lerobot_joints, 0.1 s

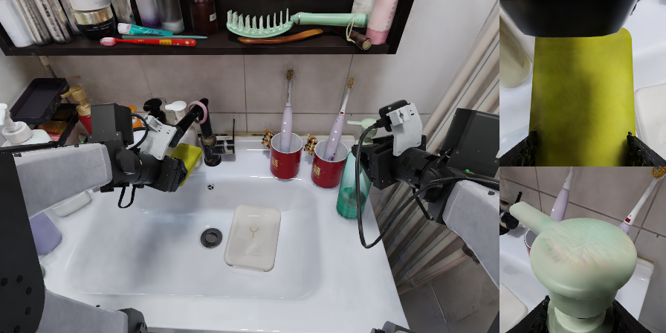R joints -21 66 36 0 -45 -26, 344 -197 200, 82 43 -37, 48 -88 6, 35. L joints 10 79 43 -14 20 23, 357 195 114, 65 -24 -72, -35 -94 0, 54. Camera -73 -10 568, 70 6 -71, 5 -100 -3
{"right_j1.pos": -21.5, "right_j2.pos": 66.4, "right_j3.pos": 35.9, "right_j4.pos": -0.4, "right_j5.pos": -45.0, "right_j6.pos": -26.3, "right_grip.pos": 37, "left_j1.pos": 10.5, "left_j2.pos": 79.3, "left_j3.pos": 43.0, "left_j4.pos": -13.8, "left_j5.pos": 20.3, "left_j6.pos": 23.0, "left_grip.pos": 57}

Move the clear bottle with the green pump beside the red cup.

{"right_j1.pos": -21.4, "right_j2.pos": 66.4, "right_j3.pos": 34.9, "right_j4.pos": -1.9, "right_j5.pos": -46.9, "right_j6.pos": -26.3, "right_grip.pos": 32, "left_j1.pos": 10.5, "left_j2.pos": 79.1, "left_j3.pos": 42.6, "left_j4.pos": -13.9, "left_j5.pos": 19.9, "left_j6.pos": 22.7, "left_grip.pos": 51}
